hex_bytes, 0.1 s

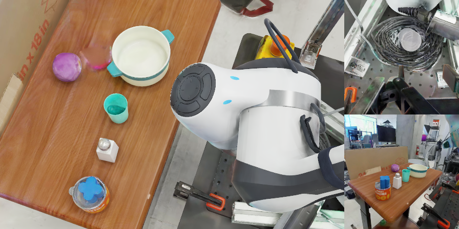R 190 776 205, 49 87 -1, -19 10 -98, 59. Camera 870, 0 94 34, 100 0 0

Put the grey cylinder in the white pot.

80E80482680582280D56C
